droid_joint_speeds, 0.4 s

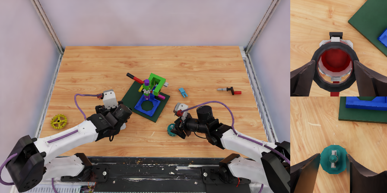R joints 32 65 18 12 -29 -19, 204 -92 67, 35 79 -50, 91 -41 -1, 46. L joints -47 66 36 -29 -45 -49, 240 192 106, 77 20 -61, 25 -97 0, 66. Camera -172 22 954, 52 2 -86, 1 -100 -2

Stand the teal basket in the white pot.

[0.01, 0.00, 0.00, 0.01, 0.01, -0.01, 0.53, 0.00, 0.00, 0.00, 0.00, 0.00, 0.00, 0.41]
